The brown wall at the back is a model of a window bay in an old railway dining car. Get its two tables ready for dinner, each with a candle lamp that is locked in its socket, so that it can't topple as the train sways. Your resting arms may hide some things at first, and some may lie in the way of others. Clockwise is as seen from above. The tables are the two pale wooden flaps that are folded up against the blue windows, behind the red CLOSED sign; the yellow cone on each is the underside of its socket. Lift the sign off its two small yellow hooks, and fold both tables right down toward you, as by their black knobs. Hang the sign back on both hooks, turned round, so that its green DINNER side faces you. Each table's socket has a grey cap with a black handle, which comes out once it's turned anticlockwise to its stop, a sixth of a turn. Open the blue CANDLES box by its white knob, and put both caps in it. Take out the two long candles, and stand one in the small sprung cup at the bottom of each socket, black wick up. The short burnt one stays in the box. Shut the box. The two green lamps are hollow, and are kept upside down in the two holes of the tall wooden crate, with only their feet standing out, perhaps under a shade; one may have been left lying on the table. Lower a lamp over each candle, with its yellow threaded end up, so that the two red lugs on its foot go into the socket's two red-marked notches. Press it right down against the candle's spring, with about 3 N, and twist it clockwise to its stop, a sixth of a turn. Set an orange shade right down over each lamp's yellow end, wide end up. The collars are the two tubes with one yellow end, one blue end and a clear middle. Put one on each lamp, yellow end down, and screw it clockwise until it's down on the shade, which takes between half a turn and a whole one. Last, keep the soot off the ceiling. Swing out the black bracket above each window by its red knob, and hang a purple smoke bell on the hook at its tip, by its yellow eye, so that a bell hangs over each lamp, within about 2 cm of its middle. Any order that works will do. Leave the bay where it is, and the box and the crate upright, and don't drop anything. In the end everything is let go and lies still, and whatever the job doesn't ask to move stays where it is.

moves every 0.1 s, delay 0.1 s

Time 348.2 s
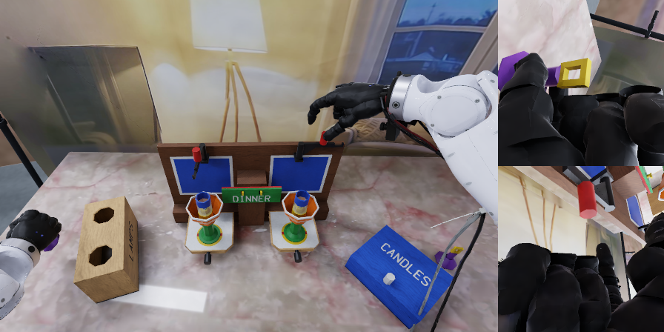C544 R540589368434571476534499406039e598584271 L369654338472594520494478597010e375577228

L516494475500491502494
L522495473500492502494
L523497472500492500494
L523497471499491498494
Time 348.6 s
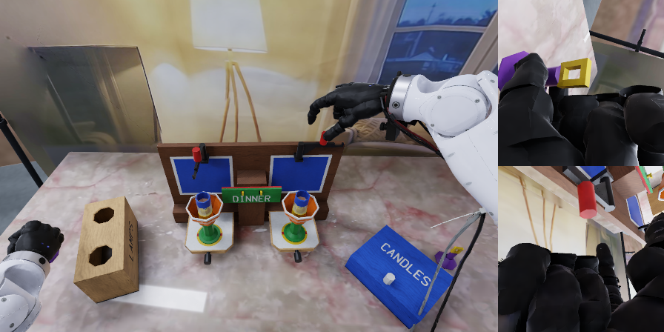C544 R540589368434571476534499406039e598584271 L375651328467593516482477596010e373573227

L524497471499491498494
L516498483500495498494
L516501483499496496494
L518502475498493496494
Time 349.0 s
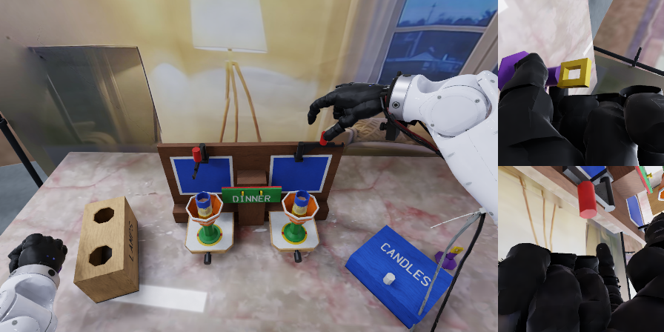C544 R540589368434571476534499406039e598584271 L382650318468594511471479593010e373571226

L524501471498492495494e503508488
L517501481499495496494e504511487
L516503481498494495494
L518504476497492494494
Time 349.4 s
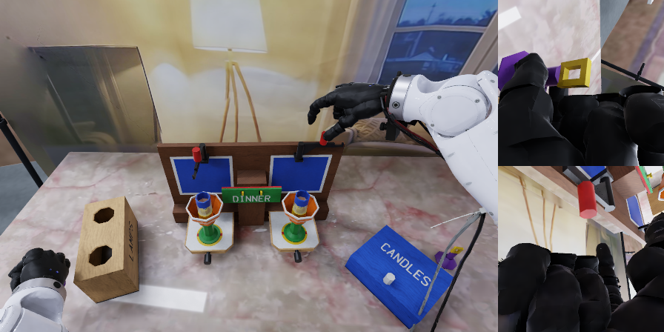C544 R540589368434571476534499406039e598584271 L388651309472596506461483590010e374573223

L524505472496492492494
L516504482498496494494
L516504483497496494494e508514481
L519506477495494493494e512520477
